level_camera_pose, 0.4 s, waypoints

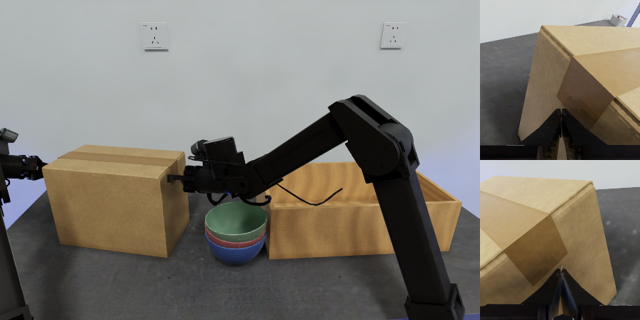R -138 351 733, -66 31 68, 75 35 57, 0. L -477 351 796, 73 32 60, 68 -28 -68, 0. Camera 521, 0 38 93, 100 0 0
R466588433434531568575535557000 L381588449573532560568472432000

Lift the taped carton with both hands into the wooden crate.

R461586434434530569575535557000 L386587449573532560568474431000
